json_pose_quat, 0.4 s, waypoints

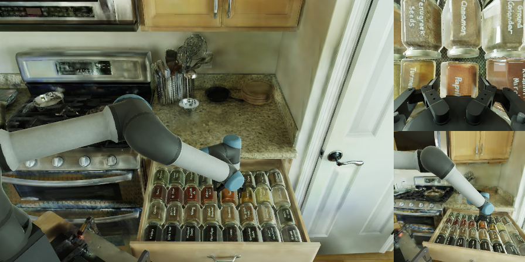R 710 -331 -119, -19 -11 -97, -49 87 -1, 82. Camera -99 -640 917, 68 40 -61, 51 -86 0
{"arm": {"position": [0.710, -0.331, -0.119], "rotation": [0.109, 0.250, -0.962, 0.031], "gripper": 0.082}}

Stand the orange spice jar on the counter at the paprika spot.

{"arm": {"position": [0.710, -0.330, -0.121], "rotation": [0.110, 0.250, -0.962, 0.030], "gripper": 0.042}}
